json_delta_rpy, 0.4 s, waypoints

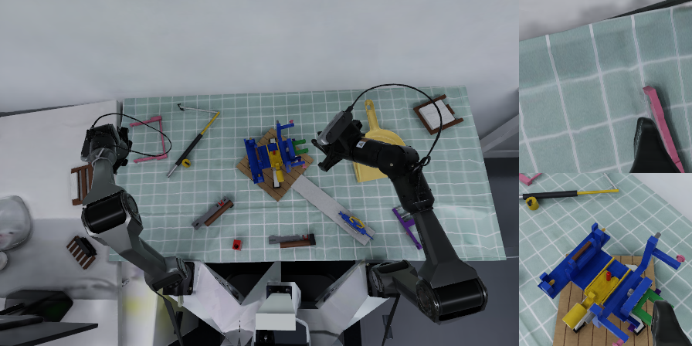R 324 -109 306, 48 60 -64, 79 -62 1, 19. L 365 493 104, 13 21 -97, 98 -19 9, 31. Camera 0 -11 1062, 30 6 -95, 1 -100 -6

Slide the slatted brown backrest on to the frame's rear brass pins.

{"right": {"rotation": {"roll": 0.0, "pitch": 0.0, "yaw": 0.1}}, "left": {"position": {"x": -92.8, "y": 112.6, "z": -47.4}, "rotation": {"roll": -0.5, "pitch": 5.7, "yaw": 22.7}, "grip": 0.32}}
